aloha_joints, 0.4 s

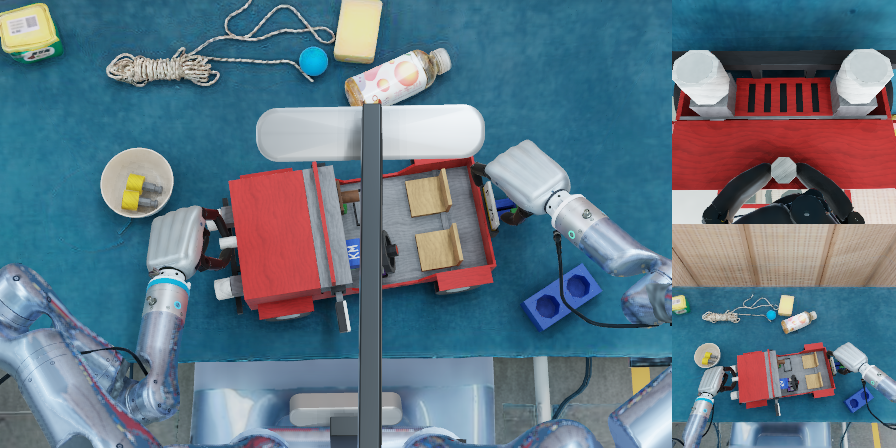R joints 46 -59 0 -94 -86 42 3, 391 -221 142, -29 48 -83, 81 58 6, 54, tips -36 93 121, -52 134 137, -53 87 95, -55 85 65, -70 83 53. L joints -48 -88 9 -122 32 99 15, 328 179 122, 13 -78 -62, 99 16 1, 16, tips 19 101 111, 43 111 135, 38 76 82, 48 75 63, 62 70 51. Camera 49 14 1346, 25 0 -97, 0 -100 0
[-0.845, -1.532, 0.160, -2.135, 0.557, 1.727, 0.262, 0.17, 0.019, 0.101, 0.111, 0.043, 0.111, 0.135, 0.038, 0.076, 0.082, 0.048, 0.075, 0.063, 0.062, 0.070, 0.051, 0.800, -1.035, 0.002, -1.649, -1.507, 0.731, 0.047, 0.57, -0.036, 0.093, 0.121, -0.052, 0.134, 0.137, -0.053, 0.087, 0.095, -0.055, 0.085, 0.065, -0.070, 0.083, 0.053]

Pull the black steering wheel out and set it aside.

[-0.847, -1.535, 0.158, -2.136, 0.555, 1.729, 0.264, 0.00, 0.019, 0.101, 0.111, 0.043, 0.111, 0.135, 0.038, 0.076, 0.082, 0.048, 0.075, 0.063, 0.062, 0.070, 0.051, 0.777, -1.098, 0.060, -1.868, -1.108, 0.768, -0.312, 0.81, -0.038, 0.089, 0.125, -0.052, 0.142, 0.137, -0.053, 0.087, 0.095, -0.055, 0.085, 0.065, -0.070, 0.083, 0.053]
